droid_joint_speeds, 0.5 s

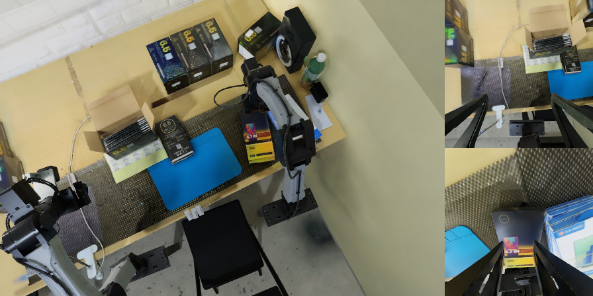R joints -1 119 102 -77 -1 12, 383 -304 97, -7 1 -100, -22 -98 0, 47. L joints 13 77 97 -84 6 12, 273 345 308, 47 0 -88, 0 -100 0, 98. Camera 40 -47 1139, 23 -8 -97, -36 -93 -1

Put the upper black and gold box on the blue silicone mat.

[-0.02, 0.46, 0.51, 0.01, 0.00, -0.05, 0.53, 0.00, 0.00, 0.00, 0.00, 0.00, 0.00, 0.00]
